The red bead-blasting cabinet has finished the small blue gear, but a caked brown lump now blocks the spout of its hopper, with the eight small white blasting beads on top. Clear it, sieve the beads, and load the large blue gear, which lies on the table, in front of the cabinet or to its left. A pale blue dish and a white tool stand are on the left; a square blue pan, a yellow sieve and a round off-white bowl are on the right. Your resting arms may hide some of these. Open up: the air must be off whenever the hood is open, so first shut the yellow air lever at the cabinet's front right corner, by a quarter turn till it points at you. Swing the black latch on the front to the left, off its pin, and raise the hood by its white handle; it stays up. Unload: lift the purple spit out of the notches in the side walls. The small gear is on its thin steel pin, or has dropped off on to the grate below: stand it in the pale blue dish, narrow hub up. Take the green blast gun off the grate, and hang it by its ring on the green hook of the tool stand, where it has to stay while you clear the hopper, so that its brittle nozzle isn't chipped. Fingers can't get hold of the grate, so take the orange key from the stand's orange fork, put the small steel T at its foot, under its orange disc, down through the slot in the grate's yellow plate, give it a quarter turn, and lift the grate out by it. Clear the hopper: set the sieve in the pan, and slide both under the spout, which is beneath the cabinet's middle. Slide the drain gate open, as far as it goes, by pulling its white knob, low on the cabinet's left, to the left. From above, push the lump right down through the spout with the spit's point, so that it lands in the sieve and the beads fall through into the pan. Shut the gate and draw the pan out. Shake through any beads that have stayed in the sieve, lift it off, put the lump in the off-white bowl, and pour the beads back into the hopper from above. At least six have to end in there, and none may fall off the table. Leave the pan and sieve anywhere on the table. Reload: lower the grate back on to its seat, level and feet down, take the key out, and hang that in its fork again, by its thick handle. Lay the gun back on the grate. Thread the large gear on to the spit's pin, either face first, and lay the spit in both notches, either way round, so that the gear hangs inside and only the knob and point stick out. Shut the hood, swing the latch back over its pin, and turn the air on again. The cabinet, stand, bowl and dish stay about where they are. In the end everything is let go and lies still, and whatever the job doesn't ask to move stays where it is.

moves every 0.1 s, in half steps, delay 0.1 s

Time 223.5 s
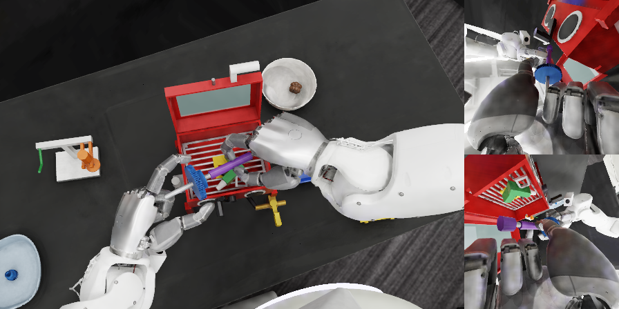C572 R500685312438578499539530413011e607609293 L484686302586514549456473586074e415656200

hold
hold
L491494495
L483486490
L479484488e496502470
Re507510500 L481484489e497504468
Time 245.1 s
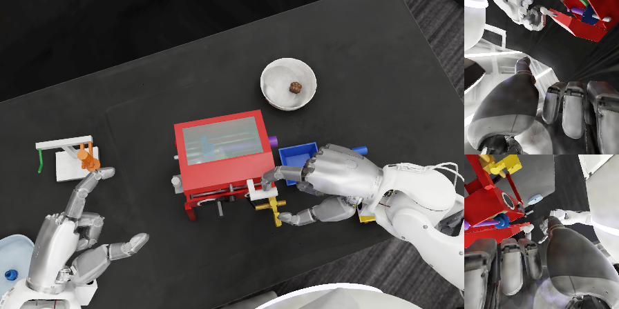C572 R519687296425563480545528415042e628682239 L460666288586514549455473585091e412645173

R502526492
R502526492498498499500
R501520494
R500516496501498498500
R501514498
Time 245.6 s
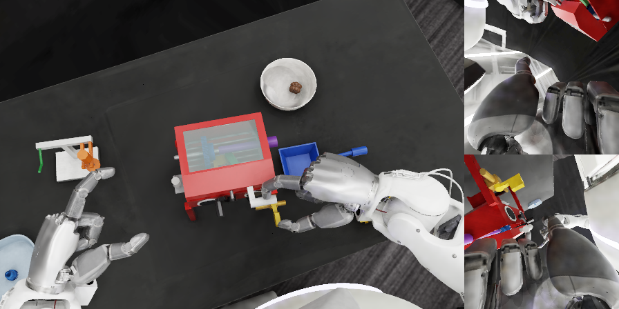C572 R519693294426564479548527416042e629681238 L460666288586514549455473585091e412645173

R501512498498498499500
R501514498
R501514498500498500500
R501508498
R501506498
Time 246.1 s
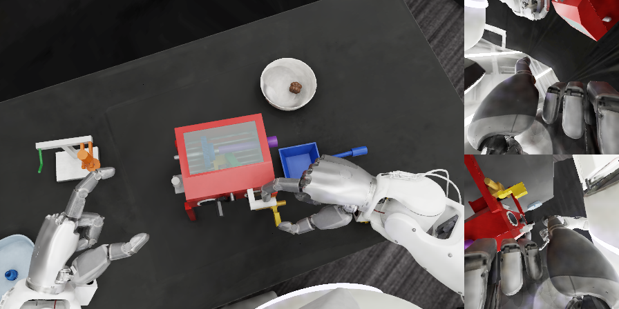C572 R519695294426563478549528417042e630680237 L460666288586514549455473585091e412645173

R532468497
R562432496
R538458499
R505494499
hold
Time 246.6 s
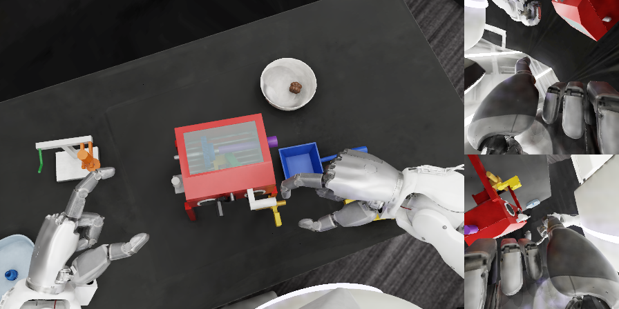C572 R527687293426564478549527417042e635676236 L460666288586514549455473585091e412645173

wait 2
R498500499e500500504
R489498498497498501500e495504509
R479492497496494502500e489508519
R466488494498492503500e484512528
R457486491497490505500e478514534
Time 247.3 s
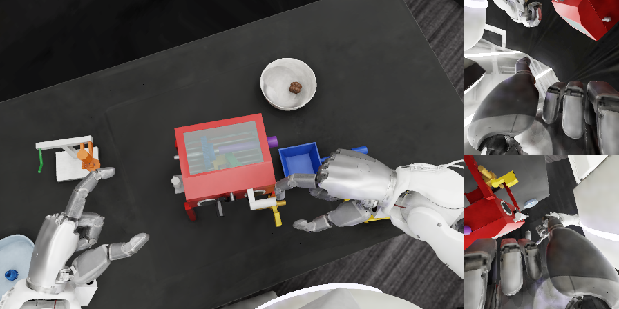C572 R522685293427563474552526419042e632678241 L460666288586514549455473585091e412645173

R448484486495488504500e473514542
R441480482496486502500e468512551
R437478477496482502500e463510557
R434478471497478501500e459506564
R430478465499476497500e455498571
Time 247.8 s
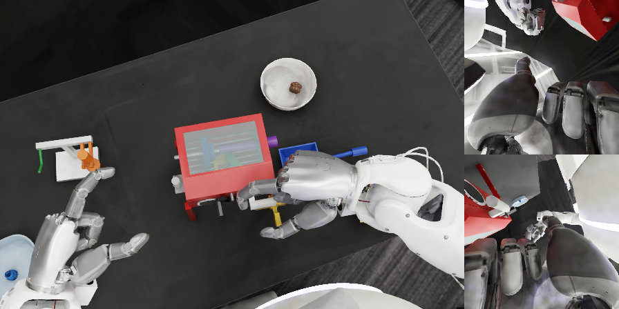C572 R506680287430559460564525427042e623680254 L460666288586514549455473585091e412645173

R431480460501476494500e453490574
R435484456503474490500e450482575
R440490452507474488500e447474576
R447496451510474483500e447464576
R457506454513474477500e447454576
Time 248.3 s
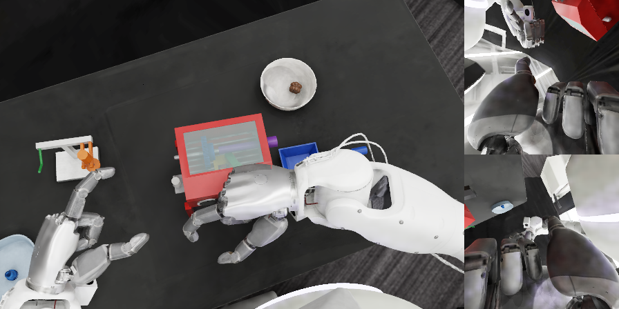C572 R489677274450568447582519446042e610674274 L460666288586514549455473585091e412645173

R466514462517476475500e447444571
R476522470520478473500e450436566
R488528481521480471500e452428560
R497534494524484470500e457424551
R505536507528488468500e459420543
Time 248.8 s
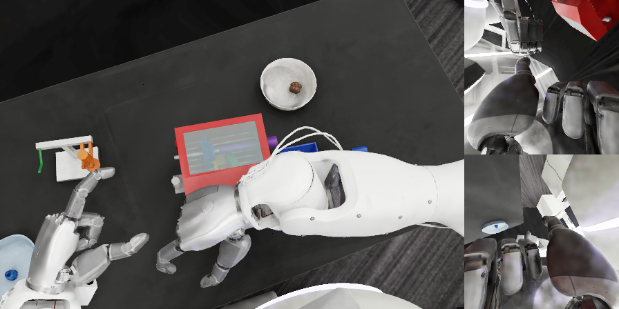C572 R483684267481587455594503466042e596656291 L460666288586514549455473585091e412645173

R515534522528490468500e463418536
R521532535530494469500e468418528
R524528546530498471500e472420521
R527520553528500472500e478424515
R529514554526502476500e482432508
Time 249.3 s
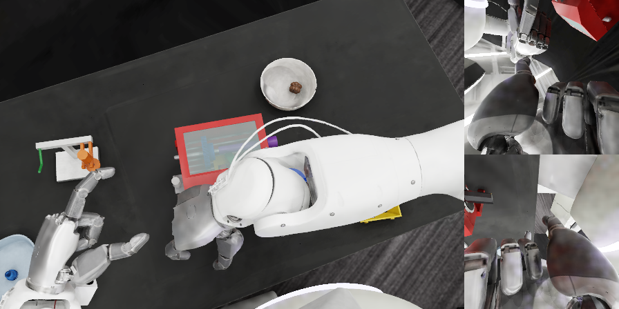C572 R489693277511597480593483468042e588636299 L460666288586514549455473585091e412645173

R527508553524502479500e486438504
R527504550522504482500e488448500
R522500542517504487500e491458499
R516500532512504491500e494470499
R509500517507502495500e497484498
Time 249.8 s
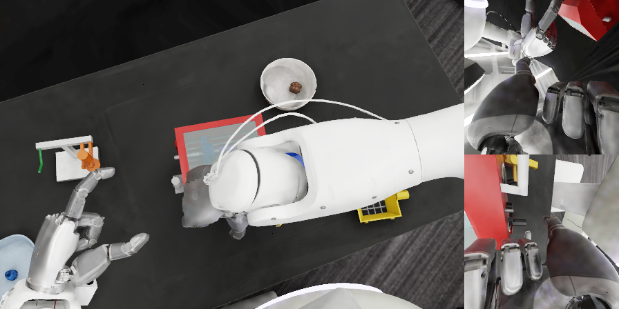C572 R496694289525597497589476462042e585623300 L460666288586514549455473585091e412645173

R503500506e498496499
hold
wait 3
R508510502498500499507
R513520505498500499507
R512522507
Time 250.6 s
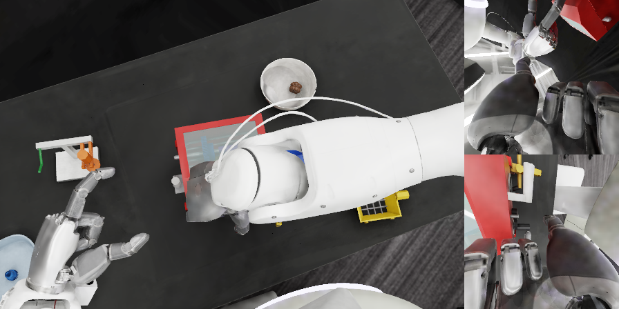C572 R497696290526596498589475462048e585622300 L460666288586514549455473585091e412645173

R512522507
R511518504
R506508501
R500500500
R502488501504502505500
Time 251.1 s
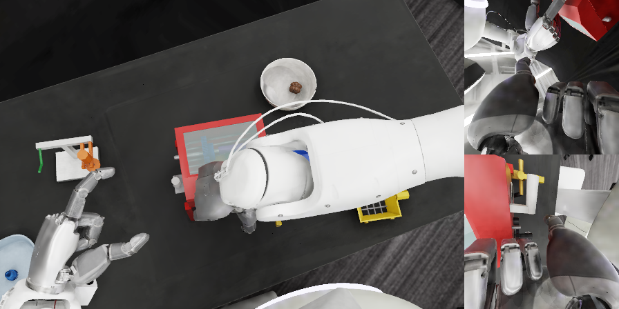C572 R500699291526596498589475461048e588623299 L460666288586514549455473585091e412645173

R506478501506502510500
R511478504505500512500
R516480505505500512500
R514484504504500509500
R511488504503500506500
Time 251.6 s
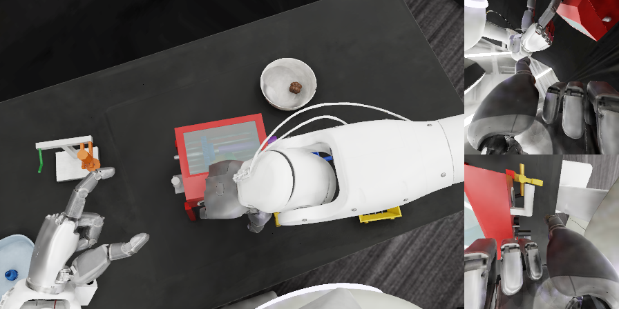C572 R503694292517598502591485460048e595622299 L460666288586514549455473585091e412645173

R505494503
hold
R483456490
R465414477
R476446486
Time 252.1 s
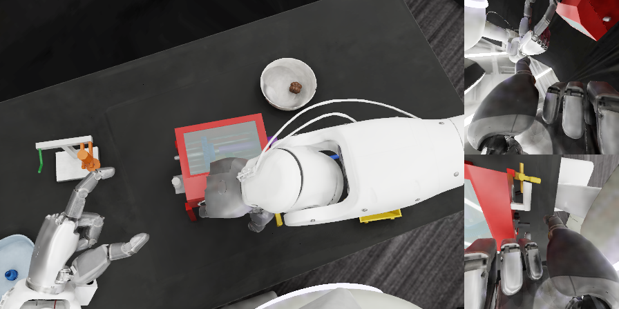C572 R500684289516599502591486460048e596619298 L460666288586514549455473585091e412645173

R495490497
hold
hold
R511486520500496516485
R524472539500490532485
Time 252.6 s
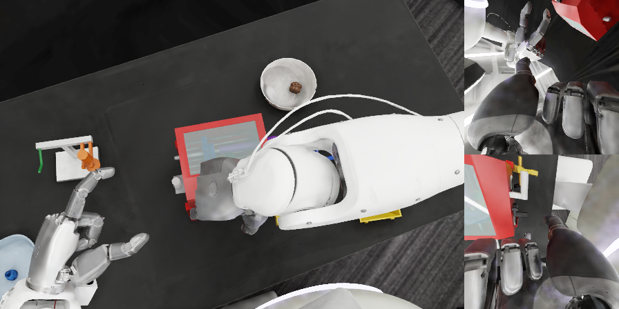C572 R500682291510599503592491462041e596618298 L460666288586514549455473585091e412645173

R517484526500494521495
R506498506
hold
hold
R499502502e503502499
R501508505498500511500e516510496
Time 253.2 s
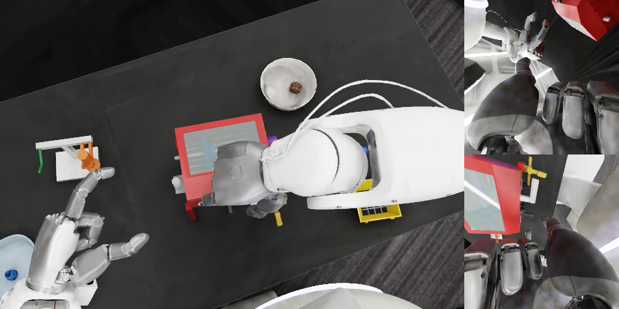C572 R502680294502600503594499465034e607619295 L460666288586514549455473585091e412645173

R505516507495498520500e536520490
R513524510495496525500e547530483
R519528507496494530500e557534477
R529530503498494531500e562534469
R537528496500492532500e565532463
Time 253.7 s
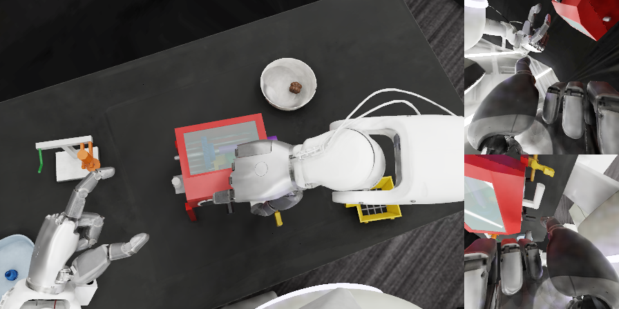C572 R506686296476597499592523469034e618625290 L460666288586514549455473585091e412645173

R546528487501488531500e564526456
R550526481503488527500e558520455
R552522474505488524500e553514457
R545518473503488518500e543508462
R536514477502490513500e530504471
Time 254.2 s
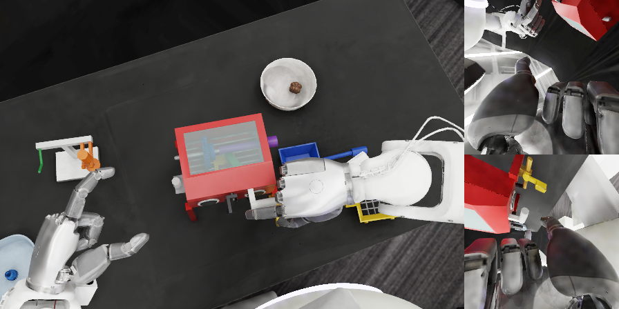C572 R518692290453588498587546481034e632631280 L460666288586514549455473585091e412645173

R522508485502494508500e517502482
R509504496e507500492
hold
hold
hold
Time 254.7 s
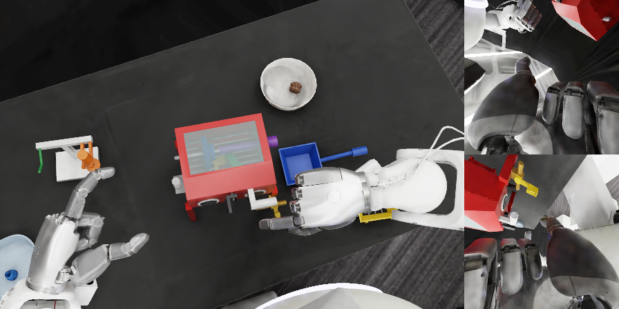C572 R521693288450586497585549484034e634632278 L460666288586514549455473585091e412645173

hold
R499534509e489508512
R501602522e463526532
R504612516e459530534
R503552502e479514516
R499508497
R500500500
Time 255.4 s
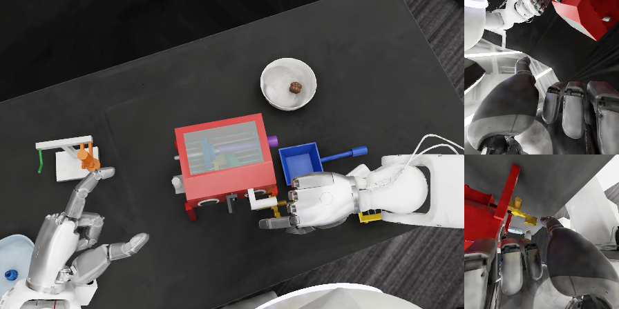C572 R522710291450586497585549484034e628636282 L460666288586514549455473585091e412645173

hold
hold
R501512503
R501524505
R501526505
R501526505
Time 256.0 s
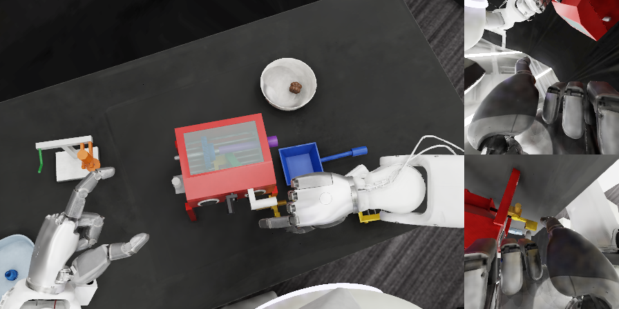C572 R522714292450586497585549484034e627637283 L460666288586514549455473585091e412645173

R501516503
R500504500
hold
R511500497502500492500
R523498497506500485500
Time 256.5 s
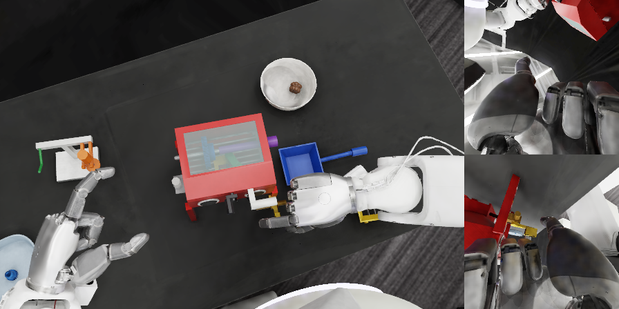C572 R523716292452588498587547484034e627637283 L460666288586514549455473585091e412645173

R527498502506500485500
R528498504506498485500
R527496509509498484500
R526496511509498484500
R524498514506498485500e503478499
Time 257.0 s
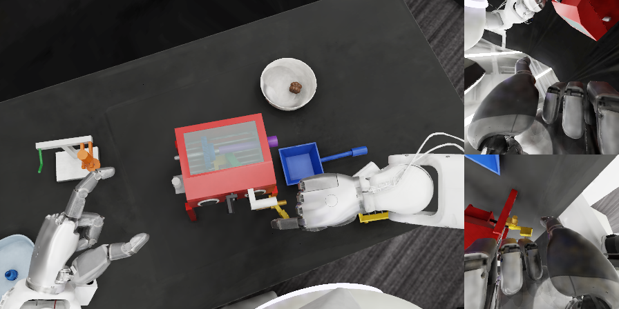C572 R530715293465594504593535489034e630633281 L460666288586514549455473585091e412645173

R521498516506498485500e499478502
R516494521509496484500
R517496523509496484500
R511498520509498489500
R509498517508498491500
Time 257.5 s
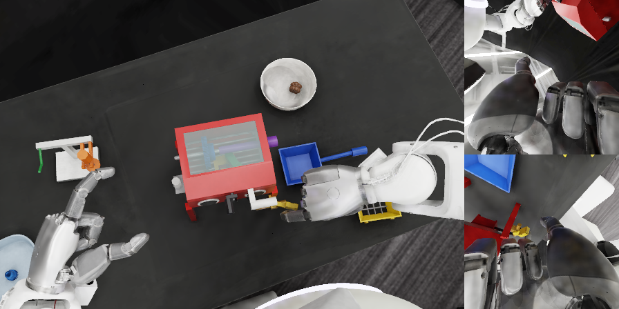C572 R535714298477597510597523493034e630629281 L460666288586514549455473585091e412645173

R505498515505498491500
R503498515505498491500
R502498508e491486508
Re494488506
R522460485
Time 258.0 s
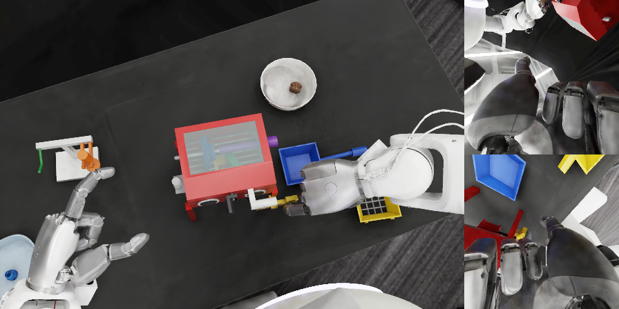C572 R536714301483598513598518495034e632626280 L460666288586514549455473585091e412645173

R546420469
R548422493500502500540
R542434519500502500540
R541438526500502500536
R541438526500500500521
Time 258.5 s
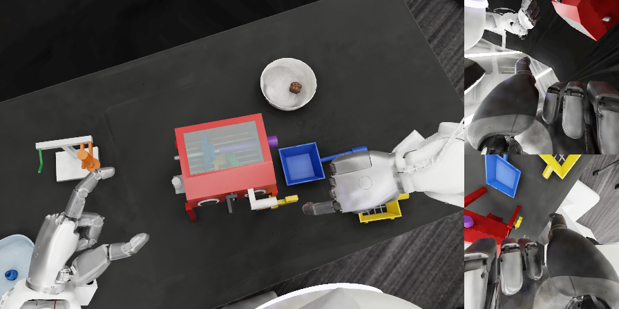C572 R547695300483598513598518495082e642623268 L460666288586514549455473585091e412645173

R522466515500500500509
R505492503
hold
hold
hold
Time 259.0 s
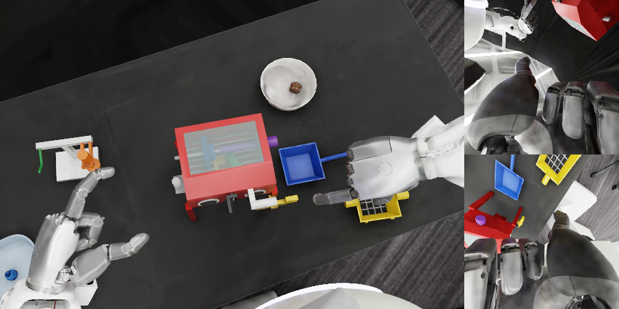C572 R550690302483598513598518495090e644623264 L460666288586514549455473585091e412645174

hold
L499510506498502503460
L498522511493502508460
L499524513491502511460
L497524512491502511460
L497524512492502509475
